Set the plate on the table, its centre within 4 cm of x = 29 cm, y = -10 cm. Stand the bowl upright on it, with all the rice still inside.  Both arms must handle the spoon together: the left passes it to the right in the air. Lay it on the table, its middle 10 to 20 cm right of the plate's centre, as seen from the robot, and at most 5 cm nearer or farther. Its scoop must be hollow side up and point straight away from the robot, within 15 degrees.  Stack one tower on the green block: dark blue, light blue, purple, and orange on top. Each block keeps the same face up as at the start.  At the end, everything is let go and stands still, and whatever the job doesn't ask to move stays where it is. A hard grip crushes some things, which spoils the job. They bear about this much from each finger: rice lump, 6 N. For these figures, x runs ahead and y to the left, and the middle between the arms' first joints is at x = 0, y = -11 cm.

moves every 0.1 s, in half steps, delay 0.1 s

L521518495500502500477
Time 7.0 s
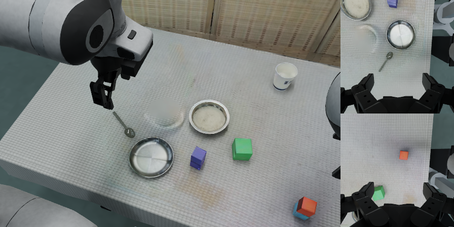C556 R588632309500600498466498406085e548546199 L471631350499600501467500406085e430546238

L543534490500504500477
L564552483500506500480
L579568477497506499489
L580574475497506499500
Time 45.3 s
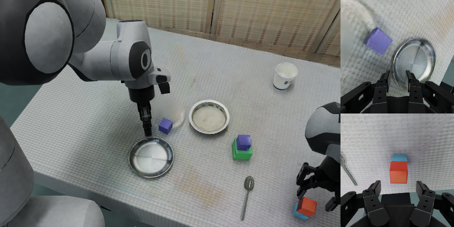C556 R595680300483592466589500455062e566539244 L484691359509589455517454413028e448548310

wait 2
R501520504 L501516496
R504542505 L499532492
R503556503 L501542489
R502566499 L502548487
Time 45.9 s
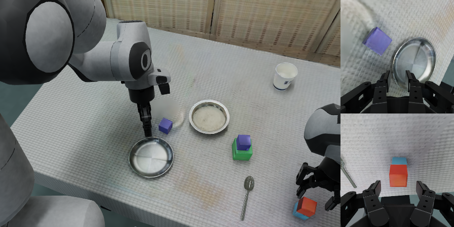C556 R595683301484593467590500456062e567540246 L484692358509589454517454413028e448548311

R499550498 L502542489
R499530498 L502534493
R500512500498502501460 L501524497
R501500502499502498460 L500518500
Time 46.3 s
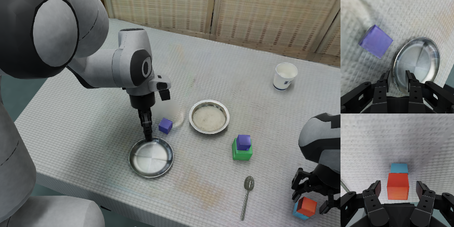C556 R595690300483593466590501456060e571541252 L484697356509588454517453414028e448550314

R501496504499502498460 L500516500
R501496504499502498460 L500516500
R501496504499502498461 L498516501
R501496504499502498467 L498518501
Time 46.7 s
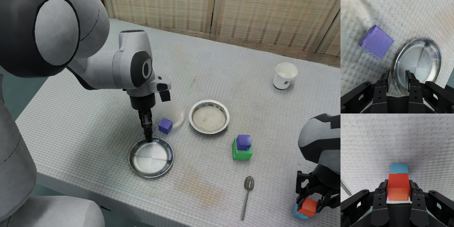C556 R595690300483593466590501456033e571541252 L484697356509588454517453414028e448551315

R501496504499502498467 L498516501504500501472
R501496504500502500467 L498514501504500501472
R499496504 L500512500504500501475
R499498503 L500510500504500501484
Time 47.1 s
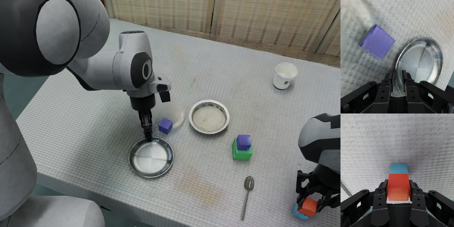C556 R596690300483593466590500456033e571541252 L484698356509588454517453413011e448551315

L498510501504498501494
L498510501504498501495
L498510501504498501495
L498510501504498501495
L498510501
L498510501
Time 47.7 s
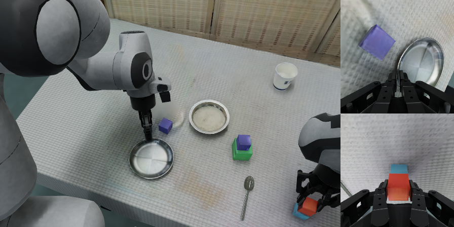C556 R596690300483593466590500456033e571541252 L484698356509588454517453413005e449551315

L498508501
L498508501
R498468501 L498508501
R498438501 L498508501
R497438499 L498508501
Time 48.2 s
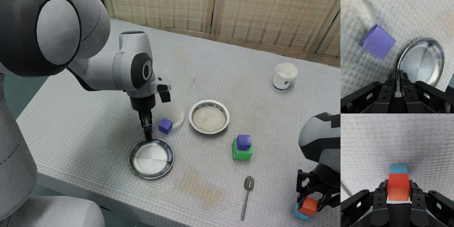C556 R596689301483592466590500456033e571541252 L484699356509588454518453413005e449551315

R512452523 L500508500
R524476547 L498508501
R527492550 L498508501
R533516559 L500508500
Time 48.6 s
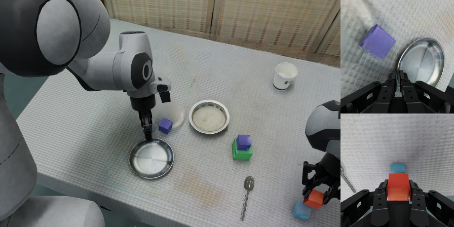C556 R598683305484593467590499455033e569541250 L484699356509588454518453413005e449551315

R538538561 L500508500
R542554568 L500508500
R536570557 L498478501
R530582545 L498448501
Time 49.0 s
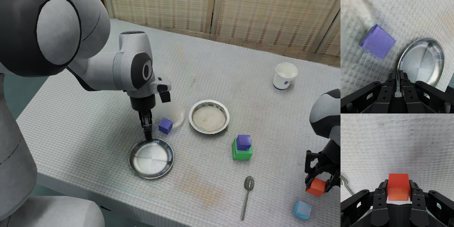C556 R603686313483593468589500455033e574543257 L484699356509588454518453413005e449551315

R522576526 L516428484502494499495
R515564514 L533412468502486499495
R511544509 L542416456500484500495
R511526507 L555436439500478500496
